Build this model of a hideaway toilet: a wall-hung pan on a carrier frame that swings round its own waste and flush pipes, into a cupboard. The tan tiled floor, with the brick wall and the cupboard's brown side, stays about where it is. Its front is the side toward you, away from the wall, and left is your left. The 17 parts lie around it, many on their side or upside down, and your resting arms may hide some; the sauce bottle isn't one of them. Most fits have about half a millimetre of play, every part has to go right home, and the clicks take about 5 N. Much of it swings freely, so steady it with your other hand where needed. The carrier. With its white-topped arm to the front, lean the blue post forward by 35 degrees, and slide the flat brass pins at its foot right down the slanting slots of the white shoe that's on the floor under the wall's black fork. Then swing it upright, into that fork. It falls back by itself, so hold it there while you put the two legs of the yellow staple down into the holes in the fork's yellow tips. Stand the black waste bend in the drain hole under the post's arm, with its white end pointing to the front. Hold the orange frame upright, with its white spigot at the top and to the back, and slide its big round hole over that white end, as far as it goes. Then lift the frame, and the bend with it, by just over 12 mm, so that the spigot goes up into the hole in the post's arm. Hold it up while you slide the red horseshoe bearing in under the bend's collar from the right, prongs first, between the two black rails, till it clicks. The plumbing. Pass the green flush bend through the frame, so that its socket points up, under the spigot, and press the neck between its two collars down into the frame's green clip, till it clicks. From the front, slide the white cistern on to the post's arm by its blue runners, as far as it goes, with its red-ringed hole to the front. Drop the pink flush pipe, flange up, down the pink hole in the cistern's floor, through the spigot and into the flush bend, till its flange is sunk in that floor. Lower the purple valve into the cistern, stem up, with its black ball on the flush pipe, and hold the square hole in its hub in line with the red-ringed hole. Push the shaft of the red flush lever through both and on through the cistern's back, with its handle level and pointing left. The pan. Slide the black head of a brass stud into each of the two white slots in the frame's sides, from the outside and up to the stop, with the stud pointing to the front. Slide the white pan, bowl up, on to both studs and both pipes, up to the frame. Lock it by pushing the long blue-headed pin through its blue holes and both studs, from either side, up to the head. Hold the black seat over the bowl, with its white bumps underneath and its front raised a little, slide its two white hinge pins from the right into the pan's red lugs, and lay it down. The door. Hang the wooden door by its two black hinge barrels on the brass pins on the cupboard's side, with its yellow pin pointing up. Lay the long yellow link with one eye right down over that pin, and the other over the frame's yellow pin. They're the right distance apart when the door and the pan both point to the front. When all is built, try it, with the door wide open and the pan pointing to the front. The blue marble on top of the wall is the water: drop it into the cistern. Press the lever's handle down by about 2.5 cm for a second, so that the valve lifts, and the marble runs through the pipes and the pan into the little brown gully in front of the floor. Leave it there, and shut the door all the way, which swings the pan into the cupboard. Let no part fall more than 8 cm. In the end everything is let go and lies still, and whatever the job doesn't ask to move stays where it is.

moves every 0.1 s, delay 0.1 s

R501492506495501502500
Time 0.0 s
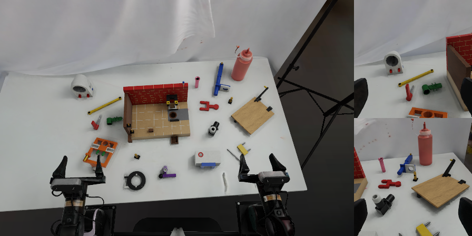C565 R568686300495524597600508503100 L416679301494511599599513505100

R502483511490502503500
R503474521487503504500
R504471528486503503500
R504476535487504503500
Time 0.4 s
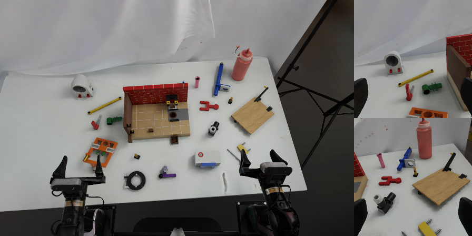C565 R568681306496537593599513500100 L416679301494511599599513505100

R503480539487504502500
R502486531491503502500
R501490533492503500460
R499493537492503500460
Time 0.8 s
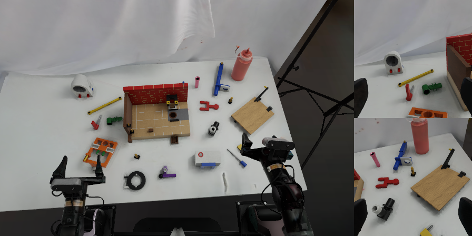C565 R568676315498548588599515494093 L416679301494511599599513505100

R498494537492504500460
R497497539493504499477
R496500541494504499490
R496502541494503499500
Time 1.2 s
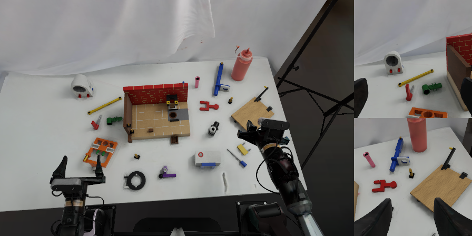C565 R567675327502556583598514489045 L416679301494511599599513505100

R494504542494503499500
R493508542494503498500
R492509540495503499500
R492512539496503498500
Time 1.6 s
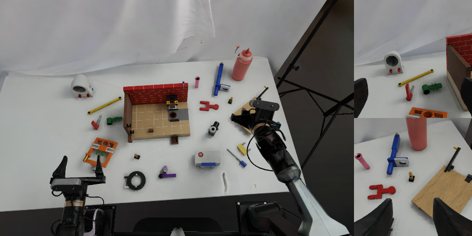C565 R565679341505563577598512484044 L416679301494511599599513505100

R491514539496502498500
R491515538497502498500
R490517537497502498500
R489519536497503498500
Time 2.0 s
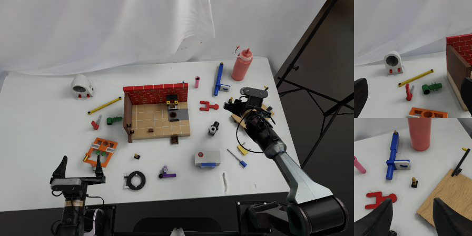C565 R562685353508567574598509481044 L416679301494511599599513505100

R489520534498502498500
R489522532498502497500
R488524532498502497500
R488523531498502497500
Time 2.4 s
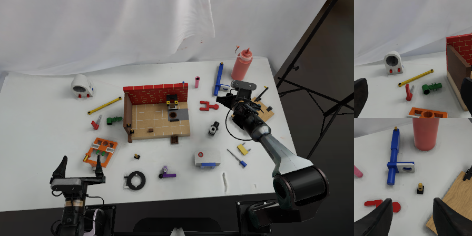C565 R557694365511570570597507478044 L416679301494511599599513505100

R488525529499502498500
R488527528499502498500
R488527527499501497500
R488528526499501497500
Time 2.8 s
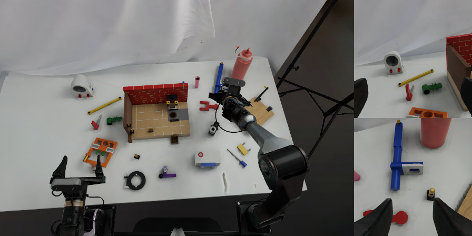C565 R553703373513572569597505476044 L416679301494511599599513505100

R487529525
R488528522500501498500
R490525519
R493521516500501498500
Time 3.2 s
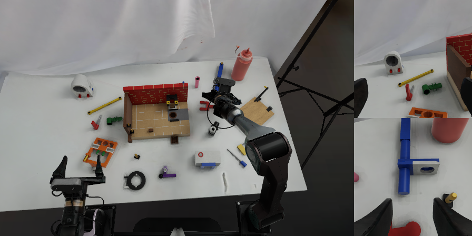C565 R548714380515573567597503476044 L416679301494511599599513505100

R495516514
R496512512
R498507509
R499505508
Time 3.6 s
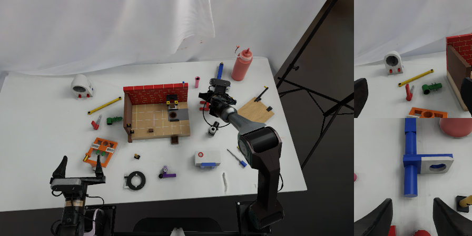C565 R546721384515573566597503475044 L416679301494511599599513505100

R500504508
R501504508
R501504508
R501504508501500498500
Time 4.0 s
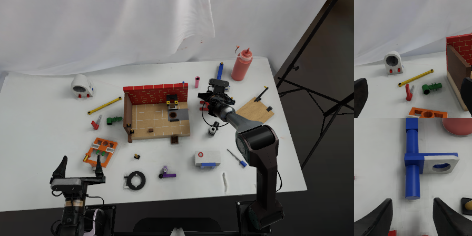C565 R545723385516573566597502475044 L416679301494511599599513505100

R501504508
R501502507
R501499505
R501497504
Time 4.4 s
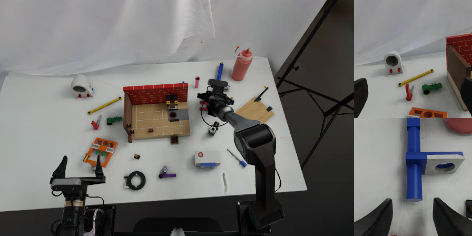C565 R545726386516573566597501475044 L416679301494511599599513505100

R501497504
R501497504
R501497504
R501497503
R502499501
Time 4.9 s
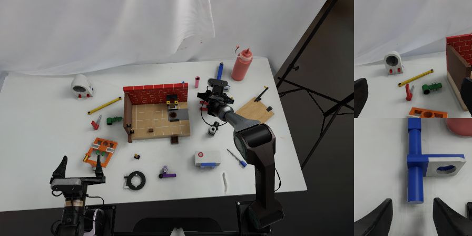C565 R545725387516572567597501476044 L416679301494511599599513505100

hold
hold
hold
hold
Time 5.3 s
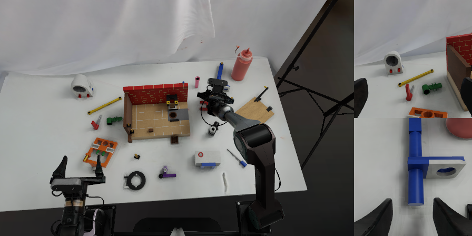C565 R545725388516572567597501476044 L416679301494511599599513505100

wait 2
R504504508
R506507514501501499500
R508509516
R506506512
R505505510
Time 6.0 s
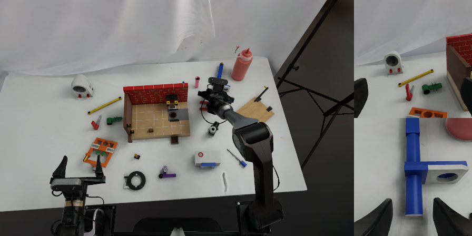C565 R547728391518572567597500474044 L416679301494511599599513505100

R503504510
R502505509
R501503506
R500503506
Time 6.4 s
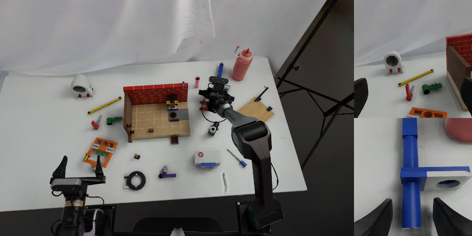C565 R548730394518571567596500474044 L416679301494511599599513505100

R500503507
R500504507
R501504506
R500502504
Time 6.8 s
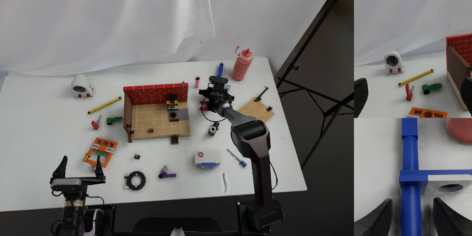C565 R549731395519571568596499474044 L416679301494511599599513505100

R499500503
R498499503500499502460
R497499502500499502460
R497499502500499501472
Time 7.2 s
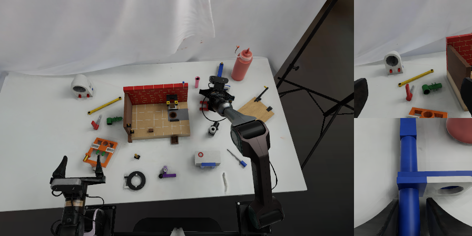C565 R549732396519571567596499474024 L416679301494511599599513505100

R498500502501499501481
R498500501500499501481
R499500501500499501481
hold
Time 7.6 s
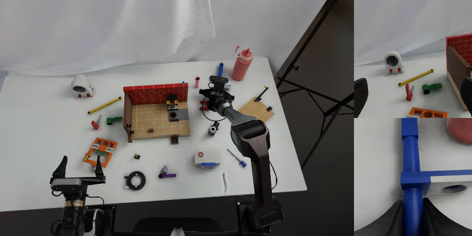C565 R549732396519572567596500474020 L416679301494511599599513505100

hold
hold
hold
R500492500
R502485499
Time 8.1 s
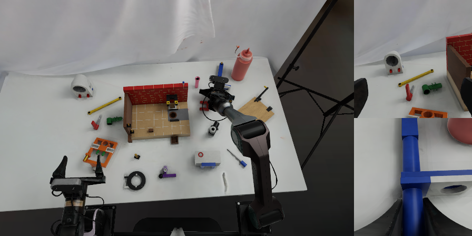C565 R549732396518572567597500474020 L416679301494511599599513505100

R502478499
R502472499
R502474500
R502479502
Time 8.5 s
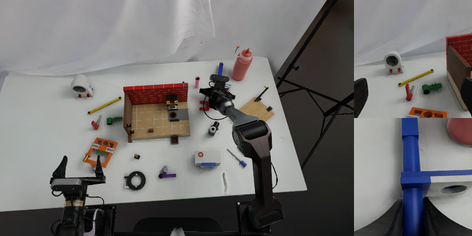C565 R549729395516573566597501475020 L416679301494511599599513505100

R503484502
R503486502
R503486502502501498490
R503486503502501498490
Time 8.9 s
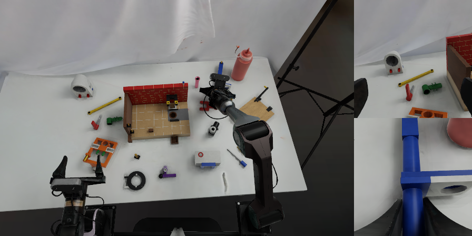C565 R549728395516573566597501475020 L416679301494511599599513505100

R502488503
R500491502
R499496501
hold
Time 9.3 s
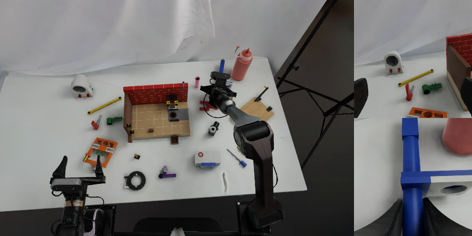C565 R549725396518572567597500474020 L416679301494511599599513505100

hold
hold
R502489500500501500490 L500501502494500503500
R505478502500503499490 L500502505487501507500
R506465501500503499490 L505500508485504509500
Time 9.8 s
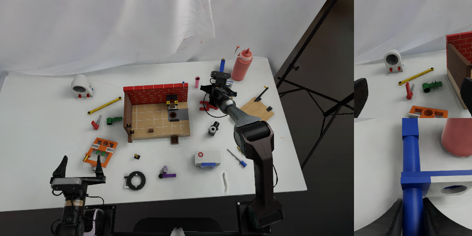C565 R550723396519572567596499474020 L416680301493515599599515504100

R507458499499504500490 L510498510486507508500
R505463498 L512497509489507507500
R498466493498503504490 L519496512492510505500
R491467489498503509490 L525494514494513505500
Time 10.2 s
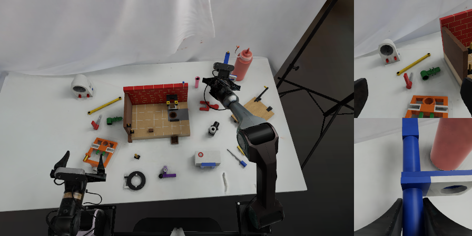C565 R551709396522573565595499469020 L419681304499531595596525493100

R488472490499503510490 L526493514496512503500
R482475489500504513490 L530489517499514503500
R478479488501505516490 L535488520500515503500
R479486489501503514490 L530488518501513503500
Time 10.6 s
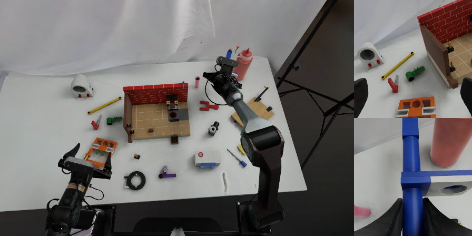C565 R549700393517576563593509464020 L427680309511537592593528477100

R478487489501504515490 L532489519502512502500
R478488488500504515490 L535490522502513502500
R479490487500505515490 L536490522502513502500
R479490486500505515490 L537492523503512503500
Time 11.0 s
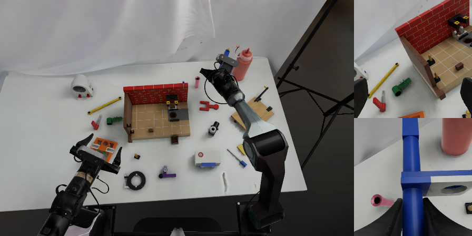C565 R542694389508577564588524460020 L437679315523539589587532463100

R478489485500505516490 L538495524503512503500
R478489486499504516490 L538496524504511504500
R478489485499504516490 L538500525505510506500
R478488485499504516490 L538503526504509506500
